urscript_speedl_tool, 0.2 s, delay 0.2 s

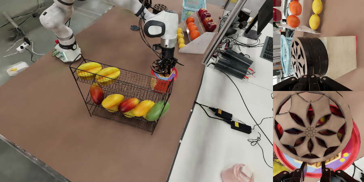R 239 692 643, 13 94 -32, 93 0 36, 32. L 186 656 1422, 79 56 22, -54 83 -15, 0. Camera 871, 5 81 58, 100 -6 0

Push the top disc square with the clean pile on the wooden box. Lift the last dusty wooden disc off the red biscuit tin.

speedl(in_tool([-0.013, -0.002, -0.017, 0.00, 0.00, 0.00]), a=5) # right
rq_move(159) # right
speedl(in_tool([-0.001, 0.001, -0.002, 0.00, 0.00, 0.00]), a=5) # left
rq_move(255) # left
